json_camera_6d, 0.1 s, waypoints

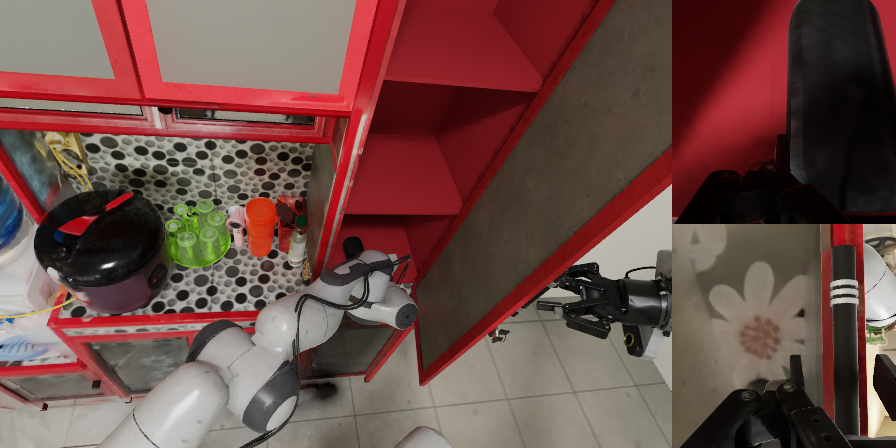R 369 125 693, -93 -3 37, -27 73 -63, 46. L 76 150 1268, -28 -22 93, 96 -8 27, 65. Camera 1095, 17 -61 -78
{"right": {"position": [0.369, 0.125, 0.693], "rotation": [0.248, 0.682, 0.688, -0.270, 0.730, -0.627], "gripper": 0.046}, "left": {"position": [0.076, 0.150, 1.268], "rotation": [-0.012, -0.971, -0.238, 0.959, -0.079, 0.273], "gripper": 0.065}}

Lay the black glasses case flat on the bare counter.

{"right": {"position": [0.369, 0.126, 0.692], "rotation": [0.254, 0.684, 0.684, -0.268, 0.729, -0.629], "gripper": 0.046}, "left": {"position": [0.076, 0.152, 1.266], "rotation": [-0.019, -0.973, -0.230, 0.957, -0.085, 0.277], "gripper": 0.024}}
